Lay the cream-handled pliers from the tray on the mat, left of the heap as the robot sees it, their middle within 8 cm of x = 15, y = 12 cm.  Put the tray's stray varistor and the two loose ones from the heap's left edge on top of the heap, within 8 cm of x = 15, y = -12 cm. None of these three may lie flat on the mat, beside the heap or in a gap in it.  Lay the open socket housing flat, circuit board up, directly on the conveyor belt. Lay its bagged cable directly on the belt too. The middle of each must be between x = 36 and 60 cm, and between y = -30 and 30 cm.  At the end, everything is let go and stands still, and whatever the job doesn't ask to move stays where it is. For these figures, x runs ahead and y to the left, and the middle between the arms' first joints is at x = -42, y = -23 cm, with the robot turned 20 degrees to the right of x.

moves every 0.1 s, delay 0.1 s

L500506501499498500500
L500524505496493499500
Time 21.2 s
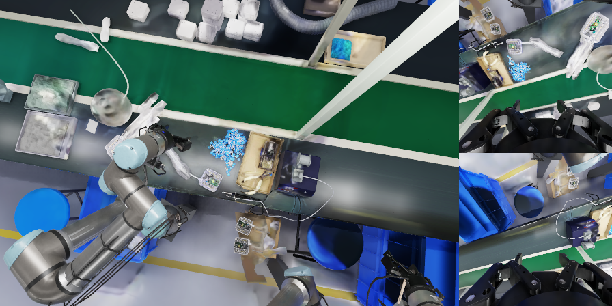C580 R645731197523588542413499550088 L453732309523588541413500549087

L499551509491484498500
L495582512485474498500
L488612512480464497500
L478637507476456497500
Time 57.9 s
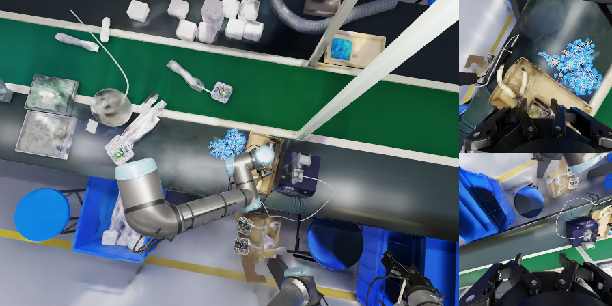C580 R645731197523588542413499550088 L533815285500600500471500596062

L496503470500513501500
L497502484500507501500
L498502492500503501500
L498502496
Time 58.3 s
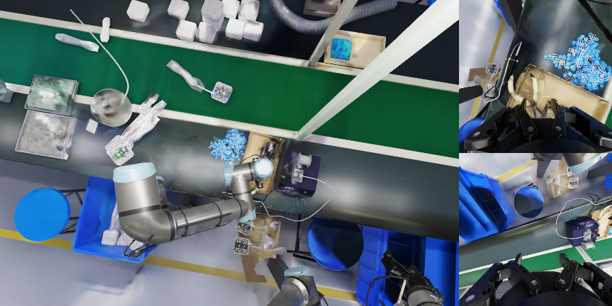C580 R645731197523588542413499550088 L532816275500600500485500599062

L499502498
L499502499
hold
hold
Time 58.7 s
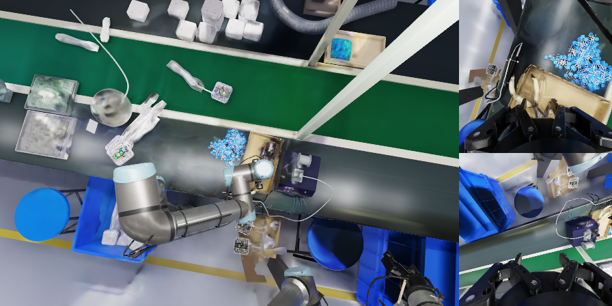C580 R645731197523588542413499550088 L532816274500600500486500599062

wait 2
L501506500500502500470
L501512499500503500470
L502517498500505499470
L502516498500505499490
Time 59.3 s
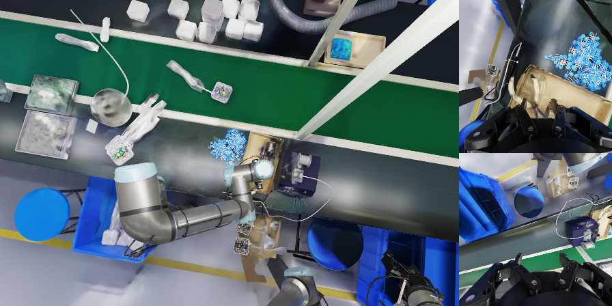C580 R645731197523588542413499550088 L532817274499600500487500599062

L502518498500504499479
L502519498500504500494
L501521498500503500500
L501523498
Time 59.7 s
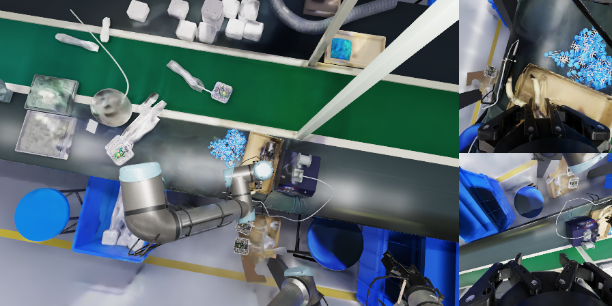C580 R645731197523588542413499550088 L532822274500600500491500600031

L501520498
L501520499
L501521499
L501520500
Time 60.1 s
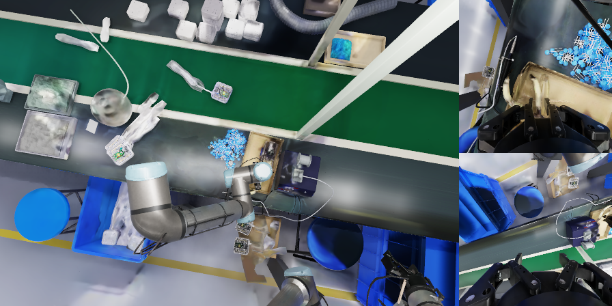C580 R645731197523588542413499550088 L532827273500600500492500600031

L501515500500501500468
L501509500500501500468
L500505500500501500468
L500502500
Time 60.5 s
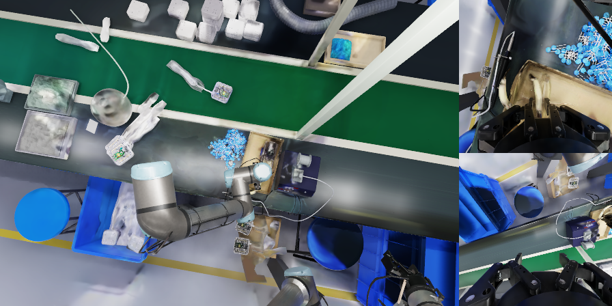C580 R645731197523588542413499550088 L532831273500600500493500600027

L500501500500500500478
L500500500500500500483
L500500500500500500483
L500500500500500500483
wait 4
L500494500
L500488500
L500484500
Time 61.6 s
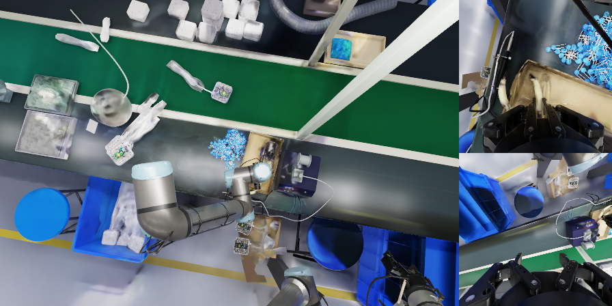C580 R645731197523588542413499550088 L532832273499600500493500600017

L502478500
L502475500
L502474500
L502473500
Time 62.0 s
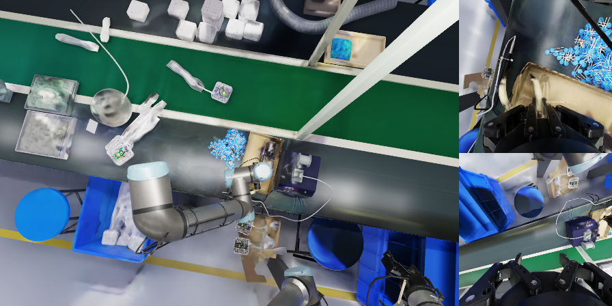C580 R645731197523588542413499550088 L532828273499600500493500600017

L502476500
L502475500
L502475500
L502479500
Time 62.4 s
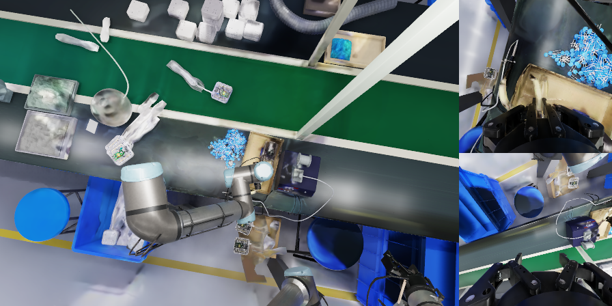C580 R645731197523588542413499550088 L532823273499600500493500600017

L502484500
L502489501
L502493501
L502495501
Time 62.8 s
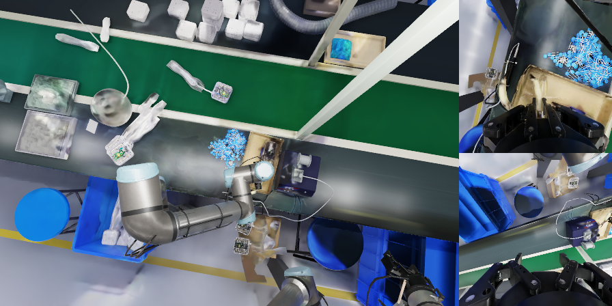C580 R645731197523588542413499550088 L532819273499600500493500600017

L502496501
L502497500
L501497500
L501498500
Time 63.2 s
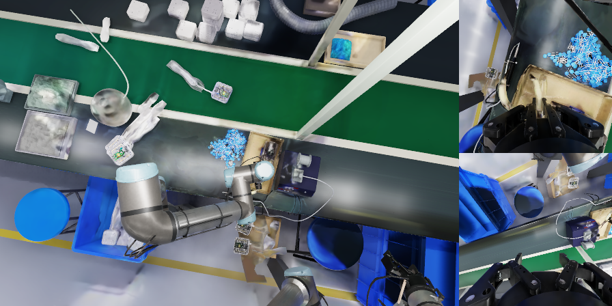C580 R645731197523588542413499550088 L532818273499600500493500600017

hold
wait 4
L497501505
L488502517501501500490
L474505536502503500490
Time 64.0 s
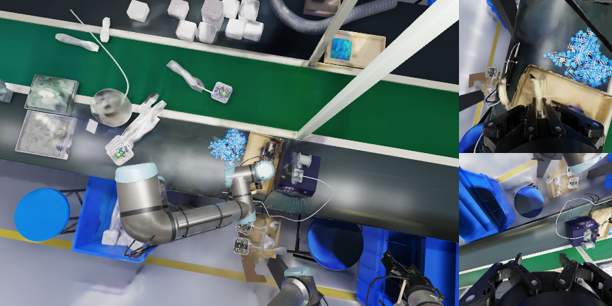C580 R645731197523588542413499550088 L532817274500600500493500600017

L456507557503505500490
L436510577504506500490
L415512591505508500490
L428510574504506501490
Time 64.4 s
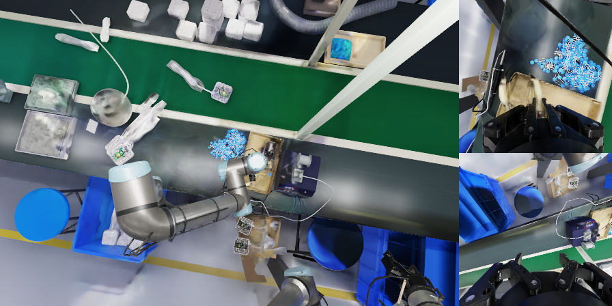C580 R645731197523588542413499550088 L526818283500600502496498600017

L413511577505507501490
L398512578505508503490
L415510561504506502490
L398511562504507504490
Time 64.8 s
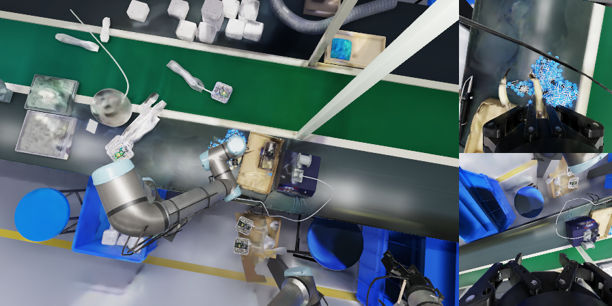C580 R645731197523588542413499550088 L503821306499600507502493600017

L385511558504508505490
L406509544504506504490
L394509541504507505490
L389510535503507505490
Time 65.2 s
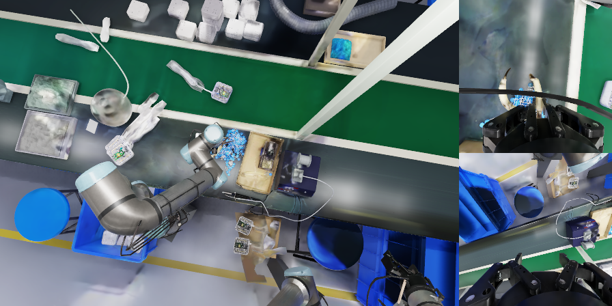C580 R645731197523588542413499550088 L479824320497599510508490599017

L383510530503507506490
L386509523502507506490
L400508514502506506490
L424506508501505505490
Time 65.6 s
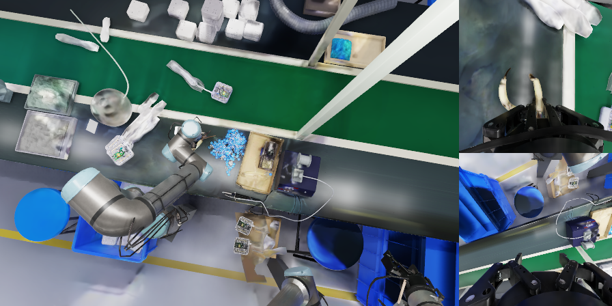C580 R645731197523588542413499550088 L455825327494599513514488598017

L450504503501503503490
L471503501
L484502500
L492501499
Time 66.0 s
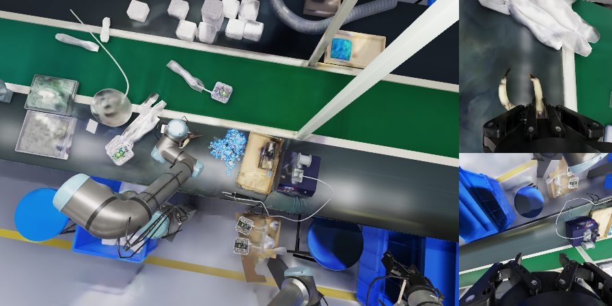C580 R645731197523588542413499550088 L438827329491599514518488598017

L496501499
L498501499
hold
hold
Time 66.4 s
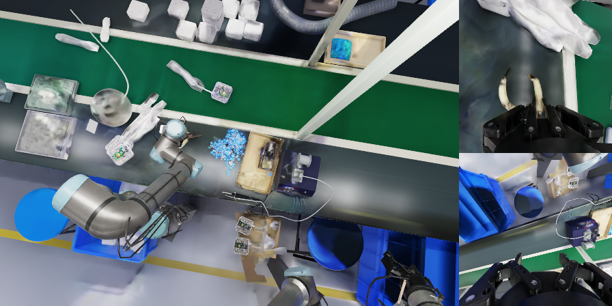C580 R645731197523588542413499550088 L436827329490598515518487598017

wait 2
L500503500
L500505500
L500507500
L500508500
L500508500
L500508500
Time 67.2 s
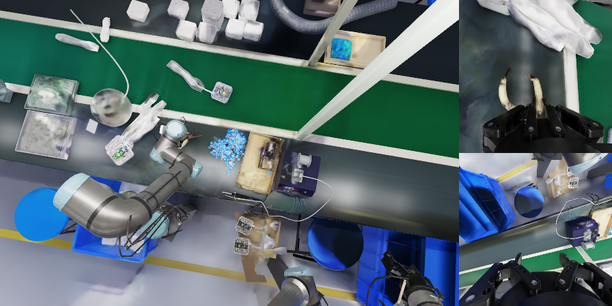C580 R645731197523588542413499550088 L436828329490598515518487598017

L500507500
L500506500
L500505500
L500505500
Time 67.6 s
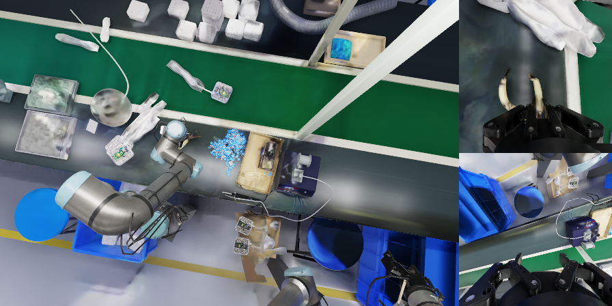C580 R645731197523588542413499550088 L436830329490598515518487598017

L500505500
L500505500
L500504500
L500504500
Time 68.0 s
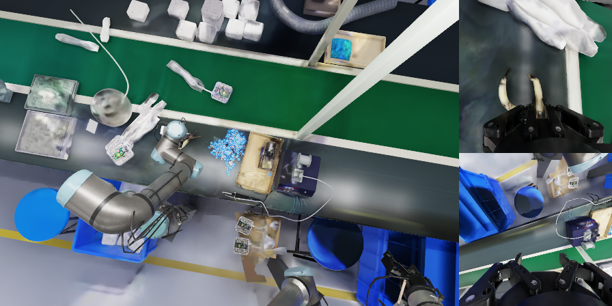C580 R645731197523588542413499550088 L436831329490598515518487598017

L500504500
L500504500
L500505500
L500505500
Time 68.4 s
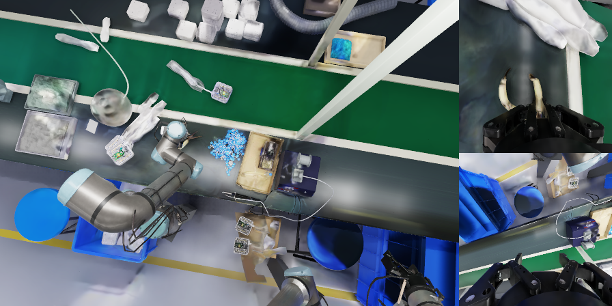C580 R645731197523588542413499550088 L436832329490598515518487598017

L500505500
L500505500
L500504500
L500502500
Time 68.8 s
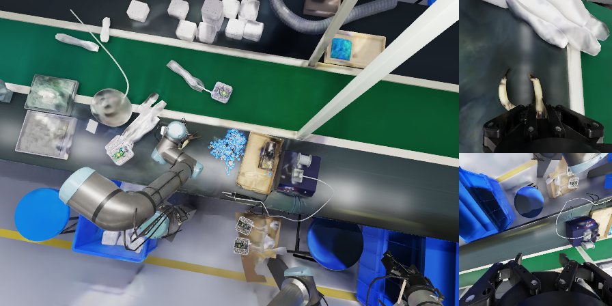C580 R645731197523588542413499550088 L436833329490598515518487598017

hold
hold
hold
L500501500499500500515
L500500500500500500515
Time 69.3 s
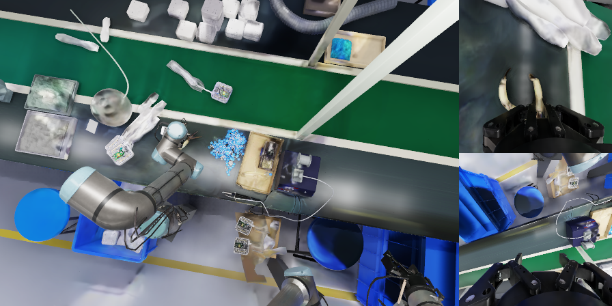C580 R645731197523588542413499550088 L436833329490598514518487598017

L500500500500500500515
L501499501500500500515
L501499501500500500514
hold
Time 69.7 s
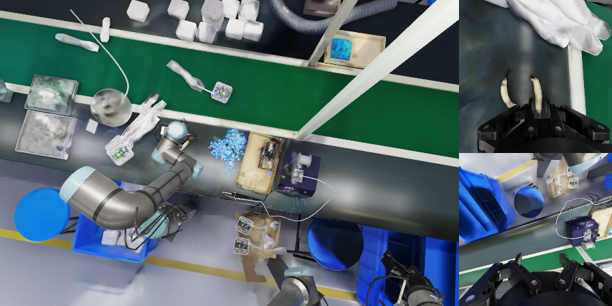C580 R645731197523588542413499550088 L436834329490599514518488598032

hold
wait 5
L500494499
L500488499
L500484500
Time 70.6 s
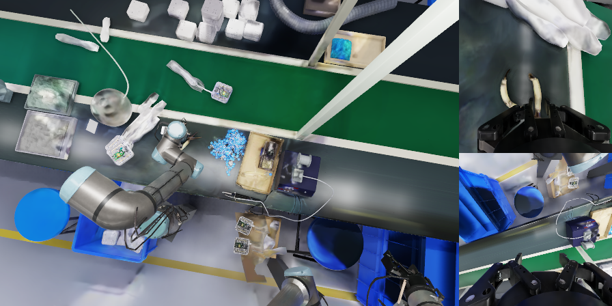C580 R645731197523588542413499550088 L436833329490599514518488598032

L500480500
L500478500
L500481500
L500486500
